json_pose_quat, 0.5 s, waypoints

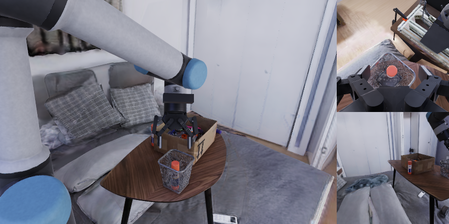R 385 -61 167, -45 -31 -84, -63 78 6, 85. Camera -88 -359 544, 75 51 -42, 57 -82 1
{"arm": {"position": [0.385, -0.061, 0.167], "rotation": [0.276, 0.327, -0.901, 0.069], "gripper": 0.085}}

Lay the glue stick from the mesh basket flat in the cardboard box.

{"arm": {"position": [0.387, -0.062, 0.157], "rotation": [0.288, 0.284, -0.910, 0.091]}}
